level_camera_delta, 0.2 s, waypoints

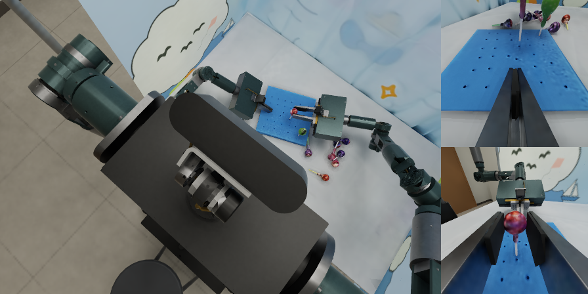R 275 908 353, -96 17 24, 25 3 97, 24. L 184 975 390, 81 53 -25, -29 0 -96, 0. Camera 1006, 0 97 24, 100 0 0

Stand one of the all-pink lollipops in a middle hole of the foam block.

R500502498499502499494 L500500500500499501500
